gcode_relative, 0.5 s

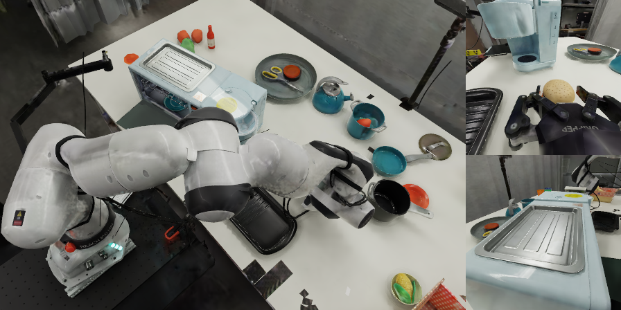R 591 -161 37, 16 92 -36, 98 -18 -3, 88. Camera 78 -449 971, 35 38 -86, 74 -68 0

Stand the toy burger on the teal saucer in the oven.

G91 G1 X0.1 Y0.1 Z-1.1 A-0.1 B0.0 C-0.1 S88.0
